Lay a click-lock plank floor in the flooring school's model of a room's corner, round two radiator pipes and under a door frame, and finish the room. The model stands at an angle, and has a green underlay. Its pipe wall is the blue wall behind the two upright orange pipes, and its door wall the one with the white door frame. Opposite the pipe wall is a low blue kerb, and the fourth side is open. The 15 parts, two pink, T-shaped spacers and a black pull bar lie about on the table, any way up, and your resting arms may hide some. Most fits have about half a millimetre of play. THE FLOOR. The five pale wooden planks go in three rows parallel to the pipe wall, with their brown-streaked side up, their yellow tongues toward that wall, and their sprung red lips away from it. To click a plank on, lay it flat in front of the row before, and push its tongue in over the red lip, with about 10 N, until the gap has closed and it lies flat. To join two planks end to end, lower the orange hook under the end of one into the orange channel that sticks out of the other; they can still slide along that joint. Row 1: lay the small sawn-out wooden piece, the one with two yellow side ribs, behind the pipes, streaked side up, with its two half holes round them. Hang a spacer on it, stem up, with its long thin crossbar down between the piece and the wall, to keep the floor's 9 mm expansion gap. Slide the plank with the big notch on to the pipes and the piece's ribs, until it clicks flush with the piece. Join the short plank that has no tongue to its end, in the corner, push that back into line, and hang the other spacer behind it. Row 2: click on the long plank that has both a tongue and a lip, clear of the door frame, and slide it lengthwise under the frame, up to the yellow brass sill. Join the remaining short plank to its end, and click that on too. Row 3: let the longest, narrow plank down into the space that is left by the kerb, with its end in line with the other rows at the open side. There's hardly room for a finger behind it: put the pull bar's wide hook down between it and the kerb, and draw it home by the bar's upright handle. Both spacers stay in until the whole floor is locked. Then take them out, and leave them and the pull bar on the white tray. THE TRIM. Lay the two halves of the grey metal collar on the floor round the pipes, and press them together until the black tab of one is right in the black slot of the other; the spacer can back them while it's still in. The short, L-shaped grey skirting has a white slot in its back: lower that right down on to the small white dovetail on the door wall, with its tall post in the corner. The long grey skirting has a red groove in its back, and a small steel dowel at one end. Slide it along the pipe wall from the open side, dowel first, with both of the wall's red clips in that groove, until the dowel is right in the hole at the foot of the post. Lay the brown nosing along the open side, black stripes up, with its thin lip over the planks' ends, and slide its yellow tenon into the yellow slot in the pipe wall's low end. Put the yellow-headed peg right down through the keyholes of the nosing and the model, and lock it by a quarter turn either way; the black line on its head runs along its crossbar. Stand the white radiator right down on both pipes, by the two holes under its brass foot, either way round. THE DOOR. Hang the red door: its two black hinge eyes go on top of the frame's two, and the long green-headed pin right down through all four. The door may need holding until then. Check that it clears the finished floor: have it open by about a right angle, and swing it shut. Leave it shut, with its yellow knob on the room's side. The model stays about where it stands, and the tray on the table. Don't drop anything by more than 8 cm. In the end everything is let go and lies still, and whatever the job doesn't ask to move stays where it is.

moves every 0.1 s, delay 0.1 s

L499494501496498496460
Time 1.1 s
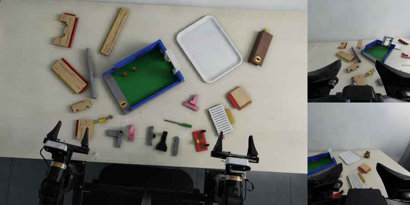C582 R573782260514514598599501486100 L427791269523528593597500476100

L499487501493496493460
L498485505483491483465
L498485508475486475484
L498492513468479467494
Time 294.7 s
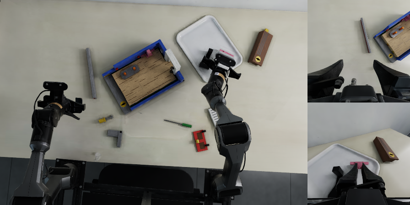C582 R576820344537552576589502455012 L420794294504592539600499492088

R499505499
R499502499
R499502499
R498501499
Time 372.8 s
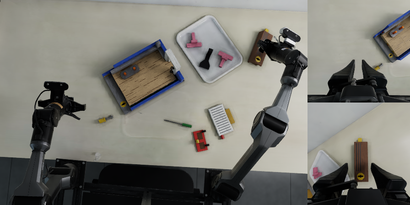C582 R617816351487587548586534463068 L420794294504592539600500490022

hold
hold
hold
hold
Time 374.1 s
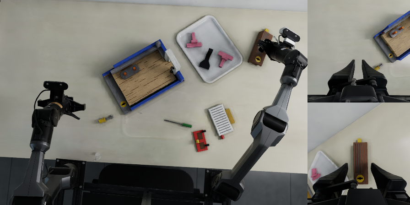C582 R617820352487587549586534462068 L420794294504592539600500491022

R498510504
R497506504
R497505504
R496507504
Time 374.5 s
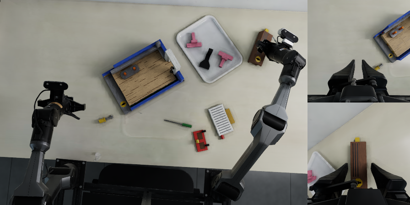C582 R618823353487587548586534462068 L420794294504592539600500491022

R496508504
R495509504
R495506503
R496503502
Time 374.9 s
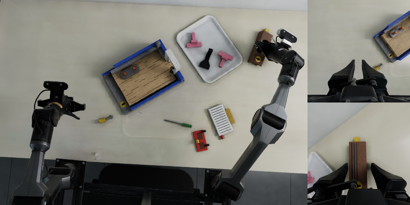C582 R617825353487587548586534462068 L420794294504592539600500491022

R496501502
R496500501
R496500501
R496500501
R496500501
R496500501
R496500501
R496500501
R496500501
R496500501
R498500500
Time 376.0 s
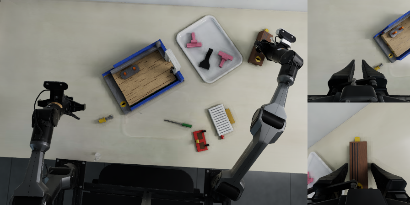C582 R617826354487586549586534462068 L420794294504592539600500491022

hold
hold
R499500500500499500460
R499500500500499500460
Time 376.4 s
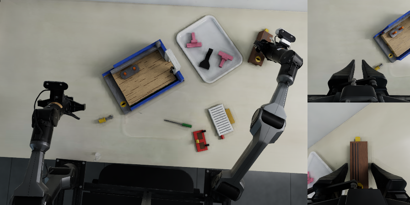C582 R617826354487586549586534463053 L420794294504592539600500491022

R499500500500499500460
R500500499500500500460
R500501499499500500460
R500501499499500500460
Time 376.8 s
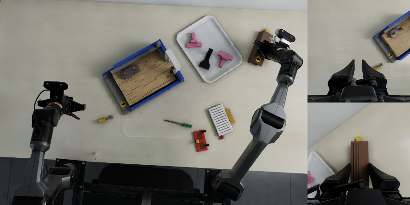C582 R616826354487586549586534463050 L420794294504592539600500491022

hold
hold
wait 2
R500491499 L494493500500497500500
R500482499 L488486500500495500500
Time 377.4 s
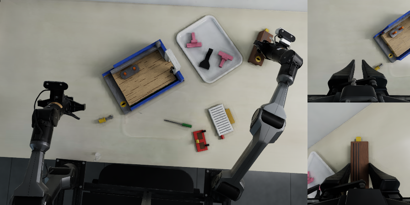C582 R616826354487586548587534463050 L420794294504592539600500491022

R492472501500499500490 L471486499500488500500
R485464504501498499490 L458490497500482500500
R464457508501494498490 L457500495500482499500
R447452512502492497490 L462508495500484499500
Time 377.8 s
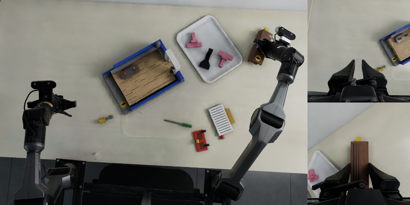C582 R612819355486587546587533464050 L408790294497592540600500508022

R432451513502490496490 L477513496500490499500
R425453511502489495490 L488517497500494500500
R424457506502489495490 L496514499
R425459502503489495490 L499510500
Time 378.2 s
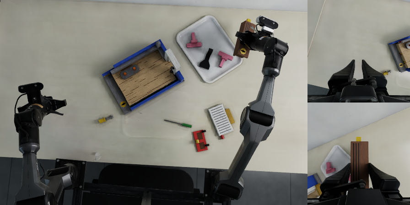C582 R588807359483588545593529477050 L402792292493591540599500517022

R426461497503489495490 L500507500
R426465493502490496490 L500507500
R426469488502490496490 L500507499
R426470485502490496490 L500507499
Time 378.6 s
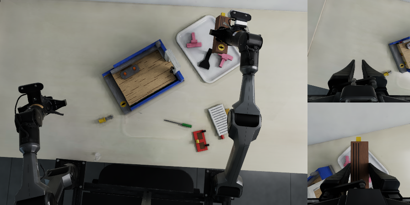C582 R565797359482587545596526489050 L402792293493591540599500517022

R426471481502490496490 L500507500
R427472478503490496490 L500507500
R428474473503490496490 L500507500
R429475471503489496490 L501507500
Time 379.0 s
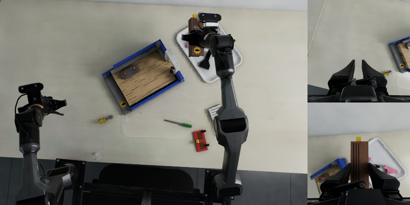C582 R536789352479588543598521504050 L402792293493591540599500517022

R430477468504489496490 L501507500
R431478465504490497490 L501506499
R433480460504490497490 L500505499
R434481459504489497490 L500505499
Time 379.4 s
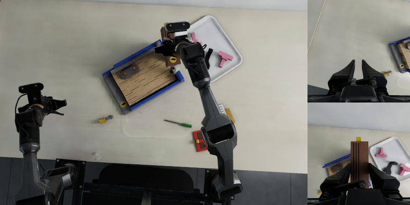C582 R514785342478588542597517516050 L402793293493591540599500517022

R436484456505489497490 L500505500
R437487454505489497490 L501505500
R439493451505489498490 L501505500
R440496450505489498490 L500505499
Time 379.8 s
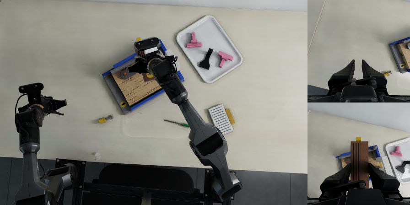C582 R488783324475588541594512533050 L402793293493591540599500517022

R444505451504489497490 L500505499
R446513451503489497490 L501505499
R454528458502490496490 L501505500
R460542465501492494490 L501505500
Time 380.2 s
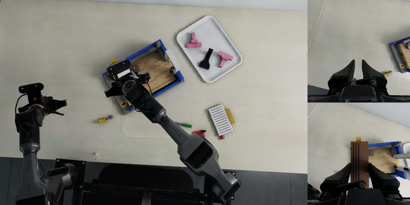C582 R468787306473588538588507546050 L402793293493591540599500517022

R475552481499495493490 L500504499
R487557493498498493490 L500505499
R498550504498500495490 L500505499
R503541510499501497490 L501505499
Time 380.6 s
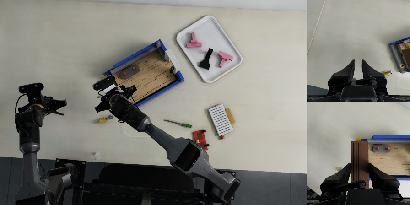C582 R462804300478591534586502551050 L402793293493591540599500517022

R504527510 L501504500
R504517510 L501504500
R503508509 L500504500
R503502507 L500504500
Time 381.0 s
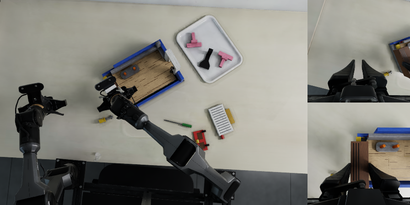C582 R462814302480592533586501550050 L402793293493591540599500517022

R503499506 L500504500
R503498505 L501504500
R503498505 L501504500
R503498505 L501504500
R503498505 L500504500
R503499504 L500504499
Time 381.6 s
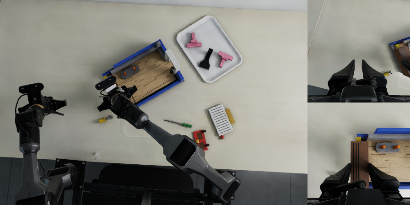C582 R462815302480592533586501550050 L402793293493591540599500517022

R502499502 L500504499
R500498501 L500504500
R500497500 L500503500
R500497500 L501503500
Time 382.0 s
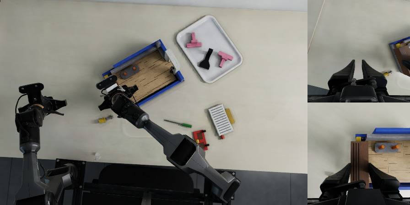C582 R463815303480592534587500550050 L402793293493591540599500517022

R499497500 L501503500
R499496500 L500503500
R499496500 L500503499
R499496500 L500503500
R499496500 L501503500
R499496500 L501503500
R499502500 L500503500
R498508500500501501490 L500503500
R499513500 L500503500
R499517500 L500503500
R500520500 L500503500
R501522500 L500503500
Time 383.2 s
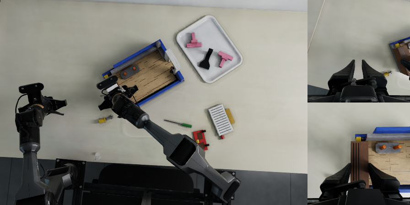C582 R462818303479591535587501549050 L402793293493591540598500517022

R501517501 L501503500
R501511502 L501503500
R504506503 L500503500
R506504505 L500503499
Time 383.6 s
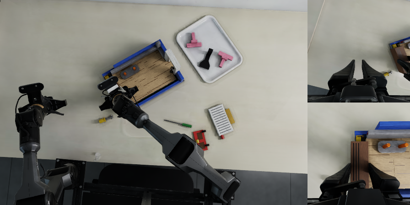C582 R463821304479592534587501549050 L402793293493591540598500517022

R505503504 L500503499
R503502503 L501503500
R501502504 L501503500
R500501506 L501503500
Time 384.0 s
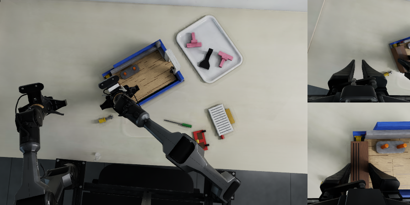C582 R463821305479592535587501549050 L402793293493591540598500517022

R498501506 L500503500
R497501506500499499490 L500503499
R496500508 L500502499
R495500510 L500502499
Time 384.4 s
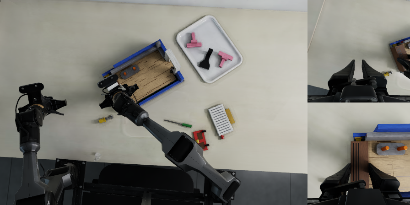C582 R462822306480592535587501549050 L402793293493591540598500517022

R496500507
R497500505
R499501503
R500501500
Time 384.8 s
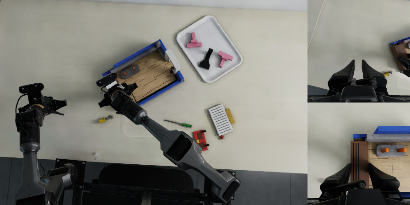C582 R462821307481592534587500549050 L402794292493592540598500517022

hold
hold
hold
hold
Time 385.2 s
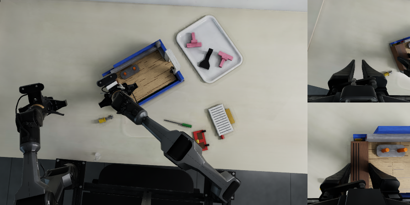C582 R462822307480592534587500549050 L402794292493592540598500517022

R500500500500500500514
R500500501500500500509
R500500501500500500506
hold
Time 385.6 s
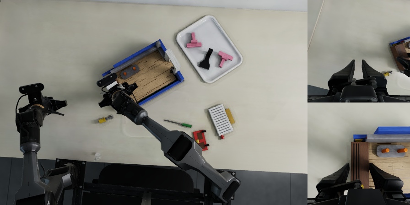C582 R462821307480592535587501550059 L402794292493592540598500517022

R502492498
R503483495
R504472493498502500500
R505466491497504501500
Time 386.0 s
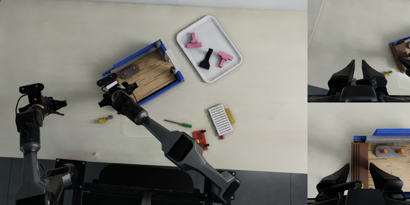C582 R462817307480591535587501549059 L402794292493592540598500517022

R502472485488517508500
R499479479480529514500
R496489473471542519500
R493495470466548521500
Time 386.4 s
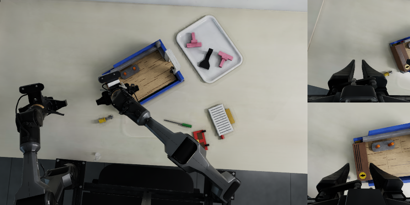C582 R462809302476593527595518524059 L402794292493592540598500517022

R490498468463551520500
R488499467461552518500
R487502467459551515500
R486504467458550513500
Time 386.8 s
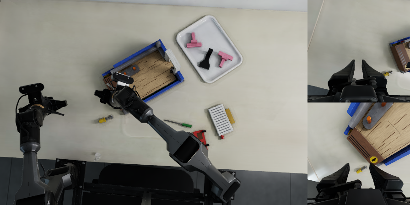C582 R458808294465593508583535457059 L402794292493592540598500517022

R488510468460544508500
R490517468461539505500
R493526470467529501500
R495534472472522499500
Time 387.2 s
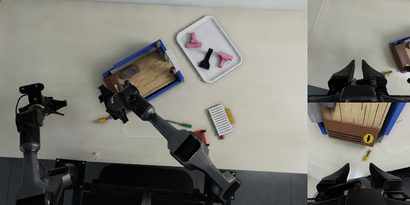C582 R454810286455589491550516415059 L402794292493592540598500517022

R498533479481512497500
R499528484488506497500
R500518488492502498500
R500511490495501499500
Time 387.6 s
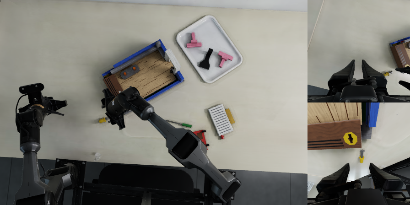C582 R454817282456588484541504409059 L402794292493592540598500517022

R499508491496500499500
R499507492496500499500
R499506491496499499500
R499506491496499499500
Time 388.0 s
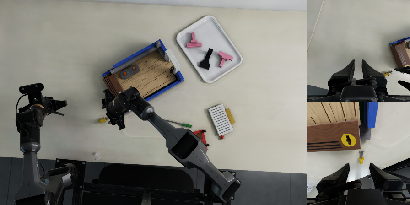C582 R454817282456588484540504408059 L402794292493592540598500517022

R499506491496499499500
R499506491496499499500
R499506491496500499500
R499505493497500499500
R500504495
R501504496
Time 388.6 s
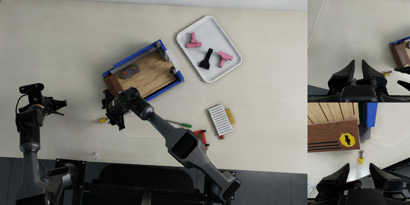C582 R453818282455588483540503408059 L402794292493592540598500517022

R501504496
R501504496
R501504495
R501504495
R501503496
R500503497
R500503497
R500503497
R500502497
R500502498
R500502498
R500502497
R500502498
R500501498
R500501498
R500501497
R500501498
R500502498
R500508496505502503470
R499513495511504506470
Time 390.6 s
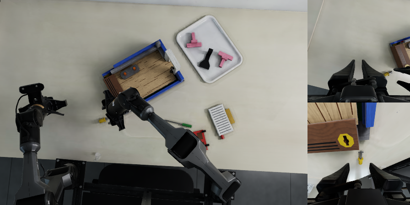C582 R454820280456588483539501408045 L402794292493592540598500517022

R497515497516505508485
R494510499518504509500
R494504501515503508500
R495501502510502505500
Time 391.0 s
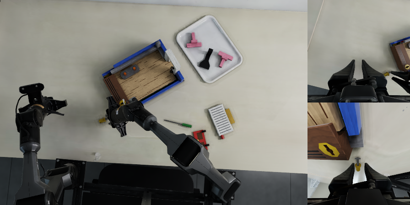C582 R454826278450587497534516407030 L402794292493592540598500517022

R495501503505500503500
R496501503503500502500
R496503502
R497507502
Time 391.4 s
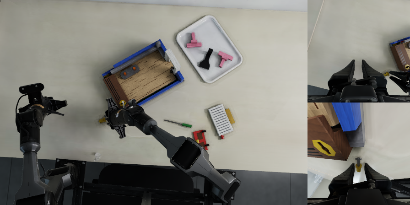C582 R452827278447585502532523408030 L402794292493592540598500517022

R498508501
R499506500
R499503500
hold
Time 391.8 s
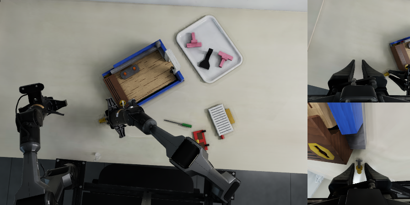C582 R452828279447585503532523408030 L402794292493592540598500517022

hold
hold
hold
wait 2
R500501500500500500470
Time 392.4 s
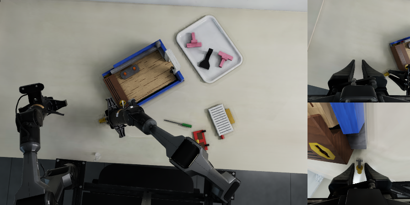C582 R452828279447585503532524408030 L402794292493592540598500517022

R500501500500500500470
R500500500500500500485
R500499499500500500493
R500499499500500500493
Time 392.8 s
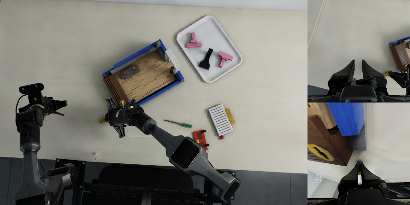C582 R452829279447585503532524408007 L402794292493592540598500517022

R500499500500500500493
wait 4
R501489500 L505490502501501498507
R501480501 L510480504501502496507
R503464502499501501493 L529466507504505490500
R504449504499502503494 L546456510506507484500
R512431512499505509494 L565451508508511479500
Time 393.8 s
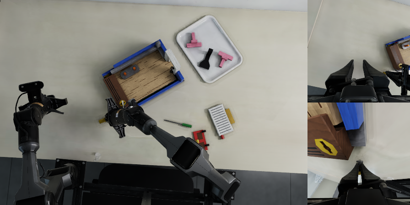C582 R452823278447585502532523408007 L408787295502591542599492514028

R522420519499508513494 L575448506509514475500
R532415521499510517494 L580448500510517474500
R538416518499511518494 L582448495510519474500
R542420513499511520494 L581448489510520474500
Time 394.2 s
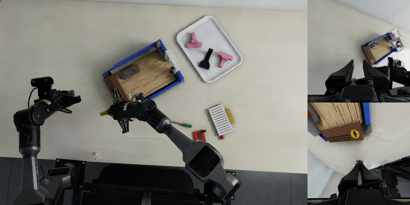C582 R459800284436577507520526405007 L429774296528584547595468500028

R544422510500512522494 L579448485509521474500
R543429508502511522494 L572453481507520477500
R540435506503511522494 L566457478506519479500
R534449505504510519494 L556468478504516483500
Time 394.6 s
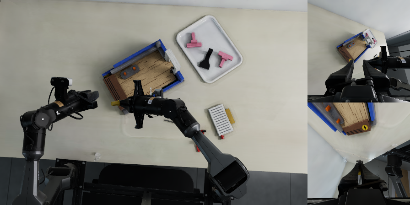C582 R475773290421557520497530405007 L455760292561567543579443476028

R528461504505510517494 L548476480503514485500
R516480503504507512494 L534486485502510490500
R506493503503505507494 L524494490502507494500
R502497503502503504494 L513498494501503497500
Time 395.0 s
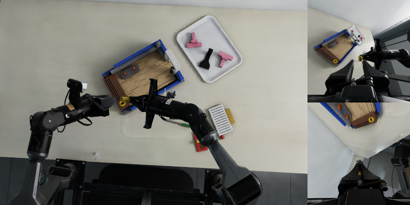C582 R481766290415545529485531406007 L468755287573559535568435466028

R502496502501502502494 L507498497
R501494500 L504497498
R501495500 L504497498
R501495500 L504497498
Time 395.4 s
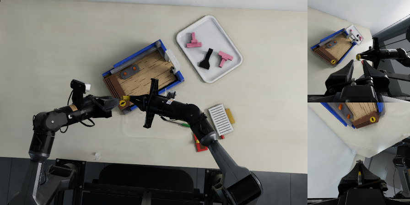C582 R481766291415544530483532407007 L469756287573558535568435465028

R501495499 L503496498
R501494499 L503496498
R501494499 L503496498
R501495499 L503497498
R501494499 L503496498
R501494499 L503496498
R501494499 L503496498
R501495500 L503496498
R501494500 L506501500497498497500
R501495499 L509506501494496496500
R501495499 L511511503491494495500
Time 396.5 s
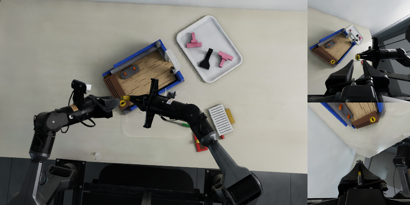C582 R481766291416544530483532407007 L470756287574558535568435466028

R501495499 L511514505490493495500
R501495499 L508511504493494497500
R501495499 L508508504496497498500
R501496500 L508506504
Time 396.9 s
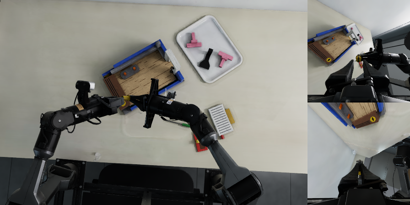C582 R481766291415544530483532407007 L473760288574558535567429477028

R501498500 L508506505
L505504503
L505504502
L506504502
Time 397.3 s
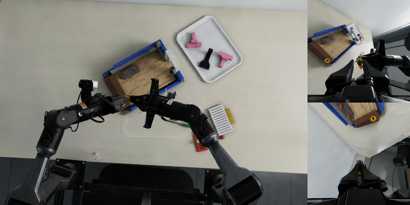C582 R481765291415543531483533407007 L475761289573558535567429478028

L507506503
L507505503
L505504502
L503502501
